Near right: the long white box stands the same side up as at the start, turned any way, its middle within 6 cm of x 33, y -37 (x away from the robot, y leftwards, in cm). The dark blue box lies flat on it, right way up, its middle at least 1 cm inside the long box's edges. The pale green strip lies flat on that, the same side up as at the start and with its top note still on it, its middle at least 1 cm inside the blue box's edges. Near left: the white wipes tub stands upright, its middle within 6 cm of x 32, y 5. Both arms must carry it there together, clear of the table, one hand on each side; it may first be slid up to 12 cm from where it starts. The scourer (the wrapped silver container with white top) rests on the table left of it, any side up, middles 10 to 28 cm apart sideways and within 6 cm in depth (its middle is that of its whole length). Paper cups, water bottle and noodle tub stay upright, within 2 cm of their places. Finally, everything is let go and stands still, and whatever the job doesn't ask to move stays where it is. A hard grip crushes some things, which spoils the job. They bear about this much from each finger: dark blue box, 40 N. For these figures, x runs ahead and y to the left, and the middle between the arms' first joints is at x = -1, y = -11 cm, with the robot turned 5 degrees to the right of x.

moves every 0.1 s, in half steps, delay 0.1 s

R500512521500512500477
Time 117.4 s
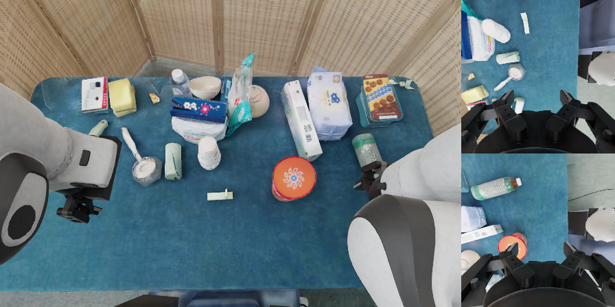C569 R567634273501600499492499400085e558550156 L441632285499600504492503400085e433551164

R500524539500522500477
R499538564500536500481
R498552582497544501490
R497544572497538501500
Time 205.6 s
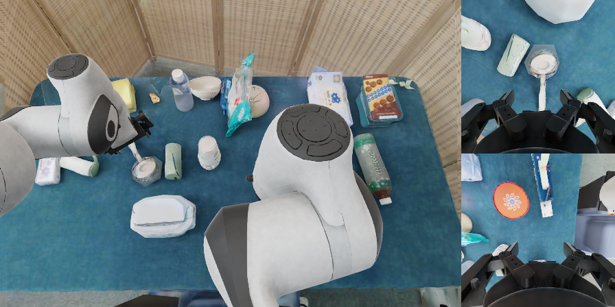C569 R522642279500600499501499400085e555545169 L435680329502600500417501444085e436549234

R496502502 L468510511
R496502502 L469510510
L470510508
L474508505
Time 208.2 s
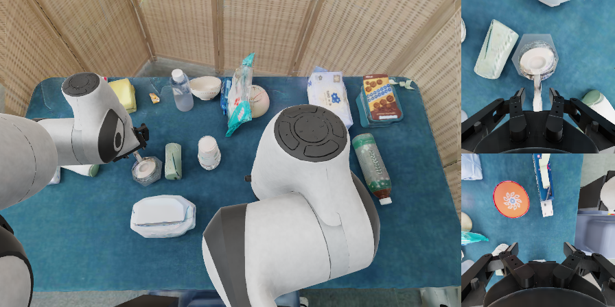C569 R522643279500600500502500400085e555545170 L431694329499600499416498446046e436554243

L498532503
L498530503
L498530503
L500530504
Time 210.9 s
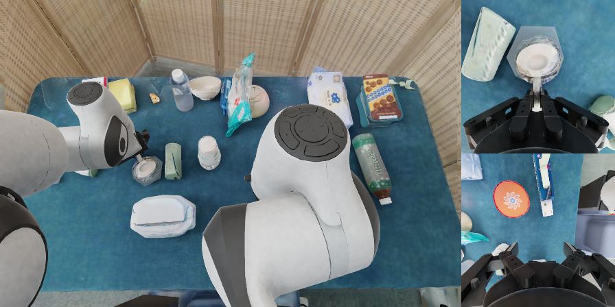C569 R521642279500600500502500400085e555545170 L431701330501600500416500445010e436557248

L501474498500500500490
L501450498
L498404496
L495364493
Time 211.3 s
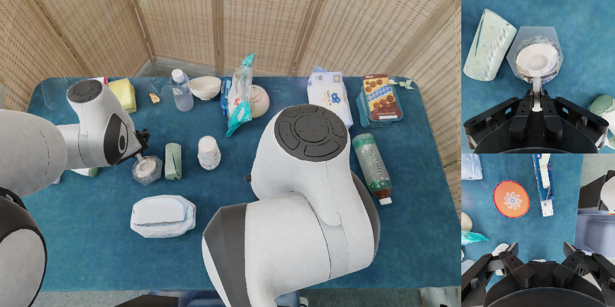C569 R521642279500600500502500400085e555545170 L431699330501600499416500445010e435555245

L474342473502498501490
L453336454
L433372433502492504490
L421414417501490505490
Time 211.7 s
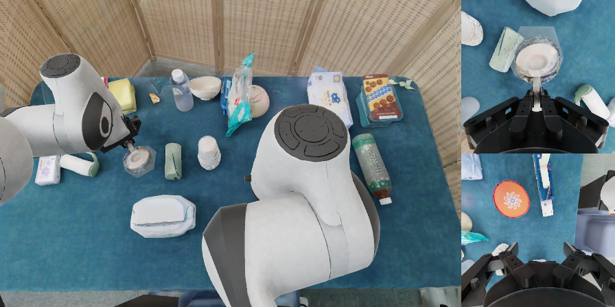C569 R521642279500600500502500400085e555545170 L427677330502600499417501444010e434549234

L420448407501488505490
L441474419500492504490
L444486421501494503490
L442492420502494504490
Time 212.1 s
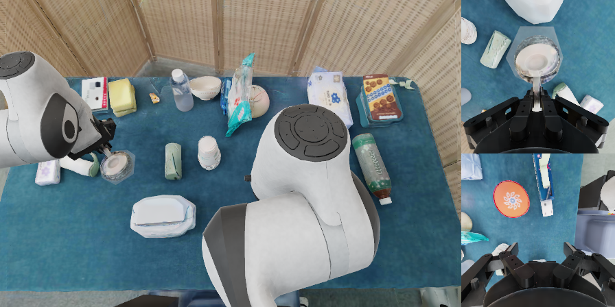C569 R521642279500600500502500400085e555545170 L417672320502600499421501439010e432545223

L434494415502492504490
L445492428502494504490
L450498422504494505490
L456504416504496505490
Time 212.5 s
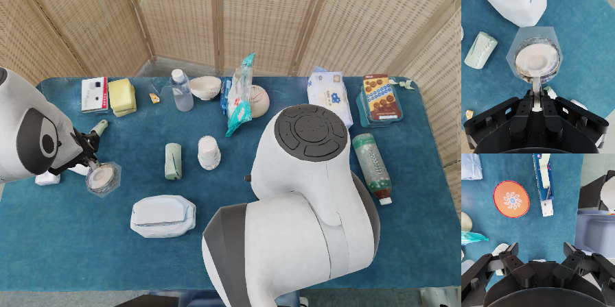C569 R521642279500600500502500400085e555545170 L409672311502600497424500435010e431544217

L457510408506494506490
L465508424507496504490
L476514419507498504490
L485520415507498504490
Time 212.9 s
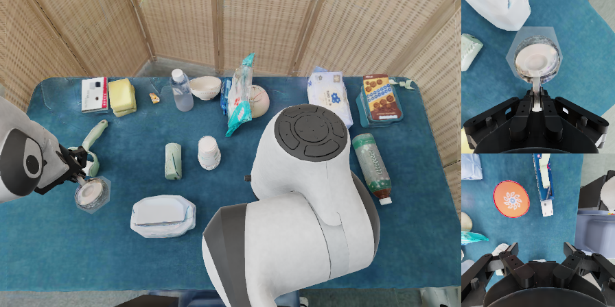C569 R521642279500600500502500400085e555545170 L403674302502600496426499433010e430543212

L488528405509500505490
L493522422509500505490
L497530422510500503490
L500538424508500502490
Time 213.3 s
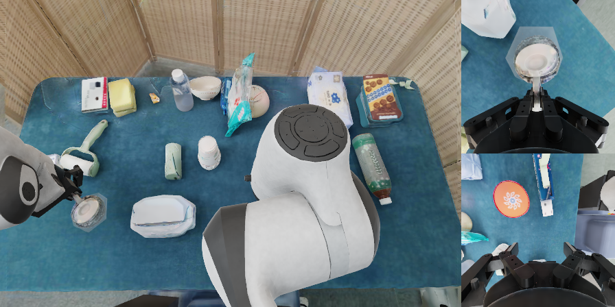C569 R521642279500600500502500400085e555545170 L401679291502600496427498432010e430542207

L501550419508500502490
L502540434507500504490
L502548448507500504490
L503550463507502504490
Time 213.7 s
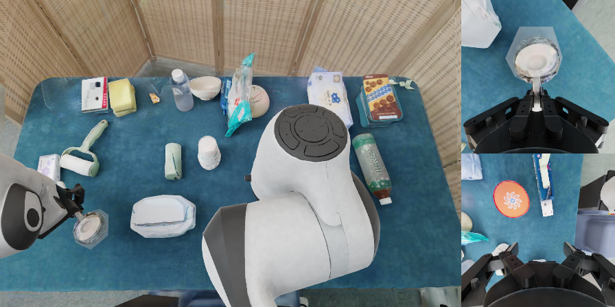C569 R521642279500600500502500400085e555545170 L401685281502600496428499431010e430542205

L503554471507502504490
L500556477505502503490
L498550480
L498544487
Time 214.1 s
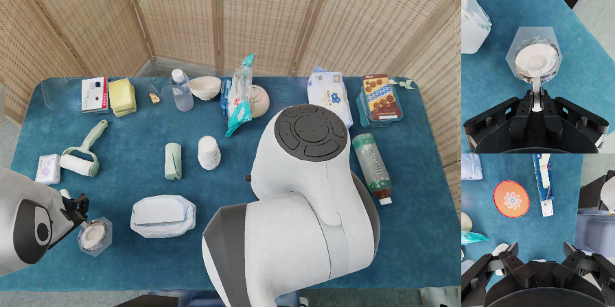C569 R521642279500600500502500400085e555545170 L401693277501600497428499430010e428543209

L501536494
L504532498
L505528499
L505526499
